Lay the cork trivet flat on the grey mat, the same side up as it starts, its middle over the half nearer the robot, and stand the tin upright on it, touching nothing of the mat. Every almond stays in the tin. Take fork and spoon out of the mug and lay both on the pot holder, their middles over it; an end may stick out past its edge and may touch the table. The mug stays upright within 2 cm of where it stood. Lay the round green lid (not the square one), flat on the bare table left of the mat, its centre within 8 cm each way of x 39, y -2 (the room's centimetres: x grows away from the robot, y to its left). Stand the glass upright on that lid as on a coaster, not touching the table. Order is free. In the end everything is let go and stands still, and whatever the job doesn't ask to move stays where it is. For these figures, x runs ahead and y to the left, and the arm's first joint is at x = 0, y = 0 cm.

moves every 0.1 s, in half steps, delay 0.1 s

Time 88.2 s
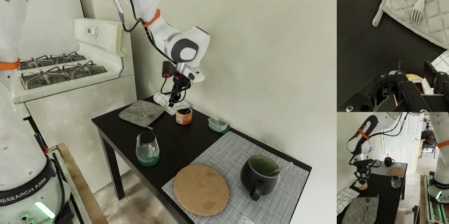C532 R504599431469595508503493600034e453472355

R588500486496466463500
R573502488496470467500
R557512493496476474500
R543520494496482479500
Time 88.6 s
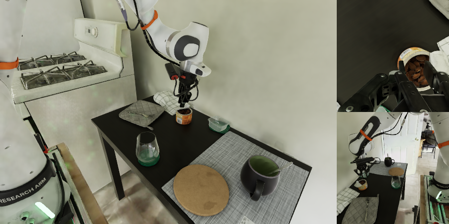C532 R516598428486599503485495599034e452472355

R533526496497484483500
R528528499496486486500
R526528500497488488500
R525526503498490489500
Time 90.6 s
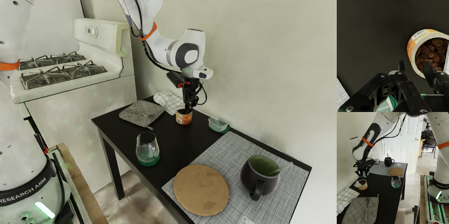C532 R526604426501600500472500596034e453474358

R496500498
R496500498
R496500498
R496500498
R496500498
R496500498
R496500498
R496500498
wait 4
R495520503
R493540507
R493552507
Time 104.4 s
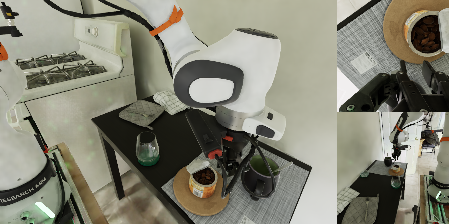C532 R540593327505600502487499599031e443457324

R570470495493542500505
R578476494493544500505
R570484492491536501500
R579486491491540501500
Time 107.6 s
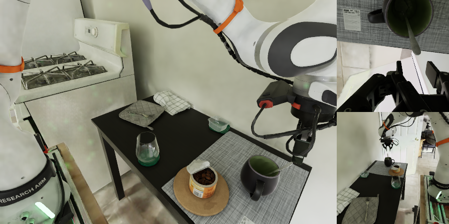C532 R585581327513599489566500575041e465473333

R498496497
R497496499
R496498500
R496498500
R496498500
R496498500
R496498500
R496498500
R496498500
R496498500
R496498500
R496498500
R496500500
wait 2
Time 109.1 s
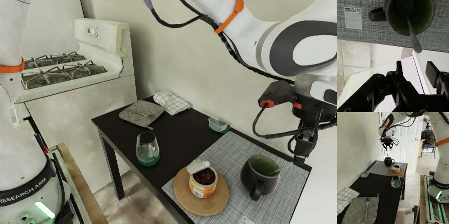C532 R585580326513598488566500575041e465473333

hold
hold
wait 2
R505500509499484498500
R508500514499470498500
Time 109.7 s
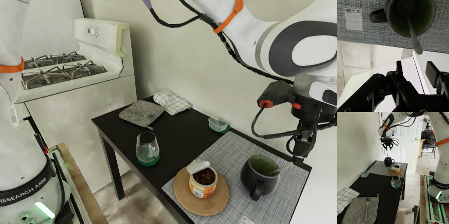C532 R584580326513599489566500575041e464472333

R513506518501458497500
R516514518501452497500
R514536510501464497500
R510554505501476497500
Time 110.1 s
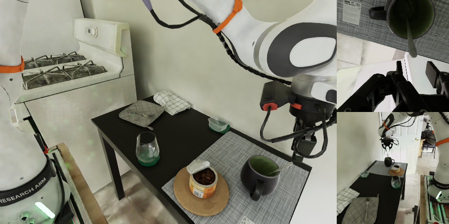C532 R585581329514599491551501586041e465473332

R511570503501488497500
R513582502501494497500
R515576502
R517564501
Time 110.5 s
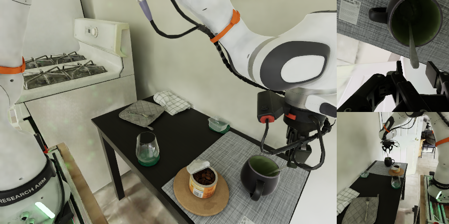C532 R584589330515599491545501589041e466474332

R517542501
R517526501
R517514501503498498460
R517508501503498498460
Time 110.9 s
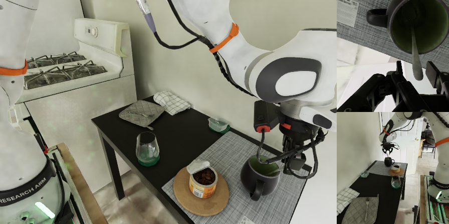C532 R584594329514599491544502590041e469476333

R517506501503500498464
R518506503503500498474
R517504504503500498484
R517504504502500496486
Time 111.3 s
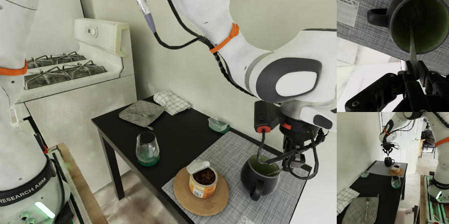C532 R584594329514599491544502590015e469476333

R517502504502500496486
R517500504502500496486
R515476505
R510452505
R514406503
R513370502
R514344496
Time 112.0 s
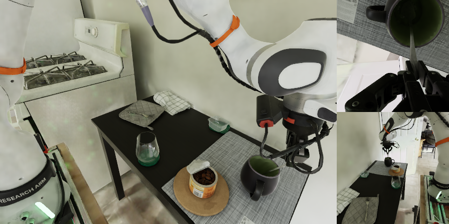C532 R585590330516598492544500590015e467475332

R514332492
R512380493
R509434495
R508482497
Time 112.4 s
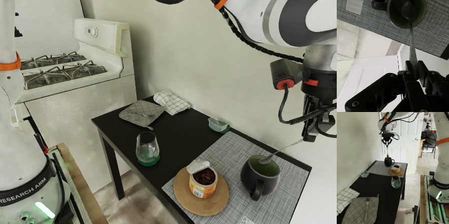C532 R586564329517598493545498589015e460468330

R511510498
R512514497
R512512497
R513508499
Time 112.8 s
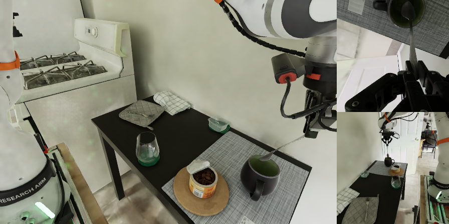C532 R586563329516598493545499589015e459467329

R513504502
R510500501
R506498501
hold
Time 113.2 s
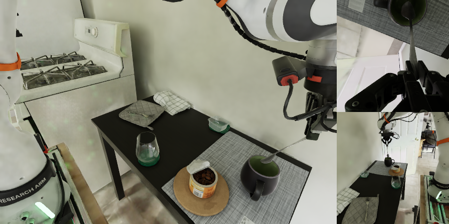C532 R587564329516598491544501590015e461469331

hold
hold
hold
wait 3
R478492525505500504490
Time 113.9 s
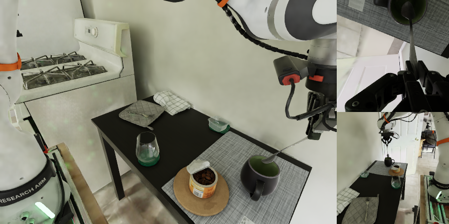C532 R588564329516598491544501590015e461469331

R460486546505500509490
R452482556506498510490
R442490566506500510490
R435502570507502512490
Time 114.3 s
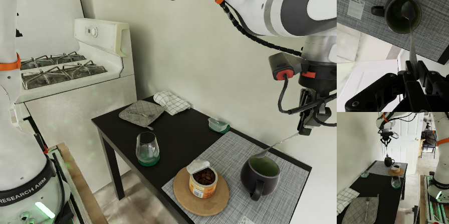C532 R584563334512599493543501590015e460468332

R428516573507502512490
R437518558506504510490
R437520558505504509490
R433520558506504510490
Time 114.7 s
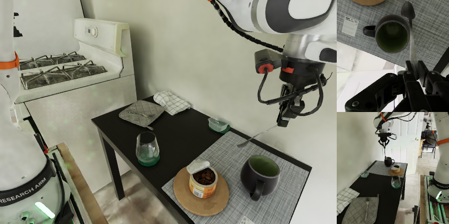C532 R577566344506600496542501591015e458467333

R426520567507504512490
R435514554505504509490
R434514557505506509490
R431516559506506510490
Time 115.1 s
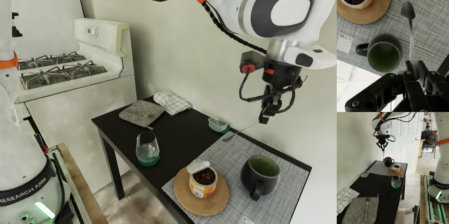C532 R569569353501600499541501591015e456466335

R426520567507506512490
R437514553505504509490
R437516553505504509490
R434516557505506509490
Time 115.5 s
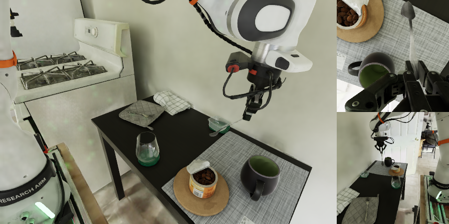C532 R562573362495600502541500591015e455466336

R427518564506506510490
R438514552505506509490
R435514554504504510490
R433516555505504511490
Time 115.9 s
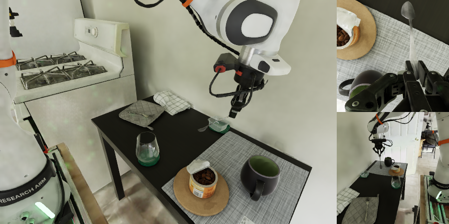C532 R554576371490599505541500591015e454465338

R428518563505506511490
R440514551504506510490
R438516552504506510490
R438518555504506510490
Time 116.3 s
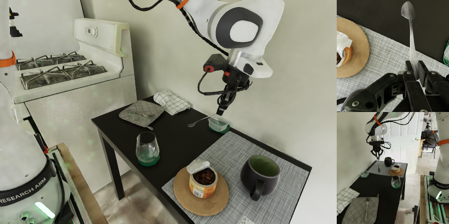C532 R547579379485599507541500591015e453465339

R432522561505506511490
R443518549504506510490
R443520552504504510490
R442522555504504510490
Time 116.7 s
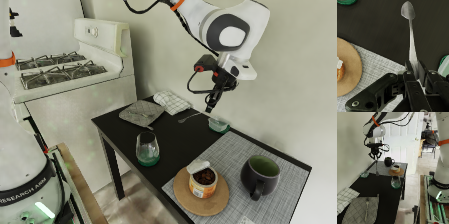C532 R539582388480597510541499591015e452465341

R436526563503506512490
R447524551502506511490
R447526554502506511490
R445528555502506511490
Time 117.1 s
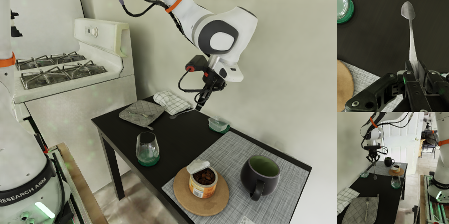C532 R530585398474596513540499591015e452466343

R439530561503506512490
R451526549502506511490
R448526553502504511490
R448528556502506511490
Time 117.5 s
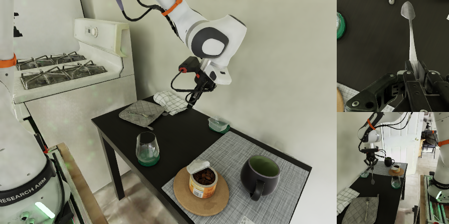C532 R522589407468594515540499592015e453467346

R441530565503506512490
R452526551501506509490
R451526554501506509490
R451528558501506509490
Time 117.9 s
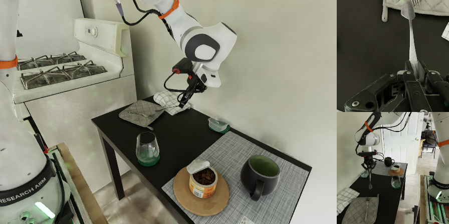C532 R514592416463591518540499592015e453469348

R448530568502506511490
R459526556501506509490
R461528559503506508490
R461530562503506508490
